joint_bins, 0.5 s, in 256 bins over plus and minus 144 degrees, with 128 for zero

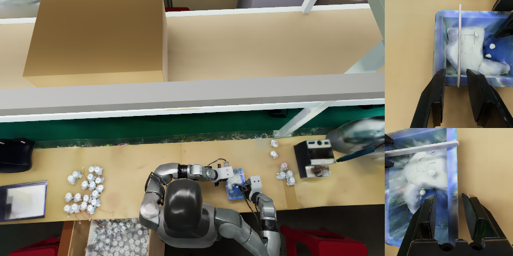R joints 31 -49 -27 -26 55 50 29, 138 -260 24, 48 33 -81, 13 -94 -31, 30. L joints -77 6 -72 5 -71 53 15, 187 -174 42, 8 -65 -75, -99 -13 1, 23. Camera 44 -20 1141, 33 2 -94, 3 -100 -1

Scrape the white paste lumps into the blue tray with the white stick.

136 124 114 126 134 132 134 93 125 134 136 118 117 137 135 76
